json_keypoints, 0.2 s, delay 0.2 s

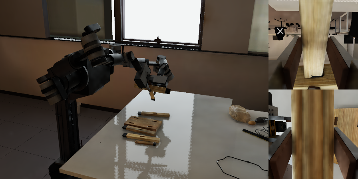R 452 -24 294, 25 53 -81, 1 -84 -54, 35. L 454 23 243, 0 -94 -34, 100 0 0, 25. Camera 948 -1676 910, -32 88 -34, 94 34 0
{"right": {"points": [422.6, -87.1, 391.4, 452.3, -0.8, 308.8, 452.7, -46.8, 279.1]}, "left": {"points": [454.2, 136.0, 283.5, 476.6, 23.2, 242.5, 431.4, 23.2, 242.6]}}

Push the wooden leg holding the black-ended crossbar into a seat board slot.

{"right": {"points": [422.6, -87.1, 391.4, 452.4, -15.4, 299.3, 452.6, -32.2, 288.5]}, "left": {"points": [453.5, 135.7, 285.1, 499.8, 22.8, 244.3, 406.6, 22.9, 244.6]}}
